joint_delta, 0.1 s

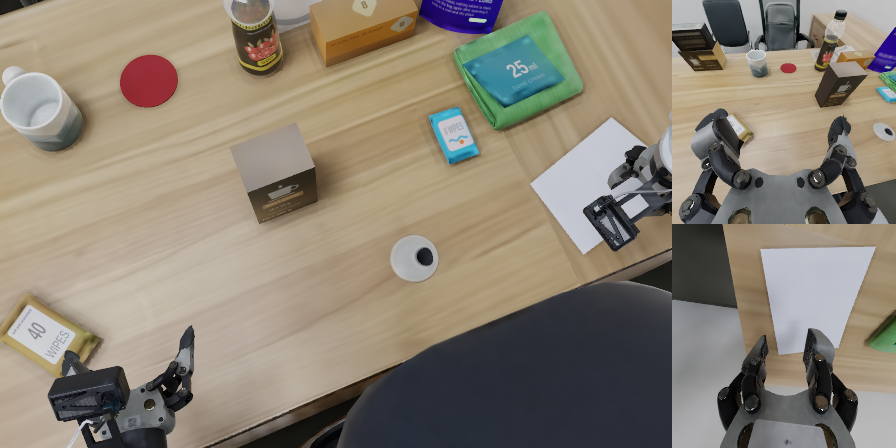R joints 28 -6 -53 -100 -82 -56 13, 303 -469 64, 0 0 -100, 98 18 1, 52. L joints 126 -80 -92 -136 78 -4 -15, 356 228 217, 95 -18 -25, -17 -98 3, 120. Camera 180 49 1039, 25 -10 -96, -39 -92 0

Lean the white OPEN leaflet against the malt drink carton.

R494498494510468509470488
